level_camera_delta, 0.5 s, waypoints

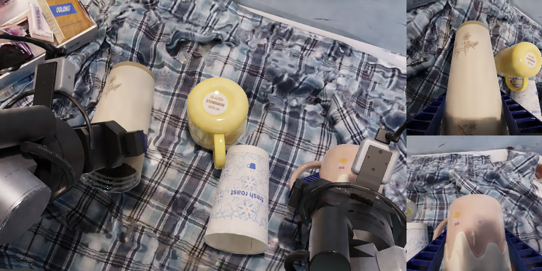R 193 795 220, 21 74 64, 94 4 -35, 83. L -117 778 279, 32 83 46, 93 -36 -1, 79. Camera 871, 0 94 35, 100 0 0

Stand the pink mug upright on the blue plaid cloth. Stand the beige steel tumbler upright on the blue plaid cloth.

R504492502497531531478 L475465480459491492477
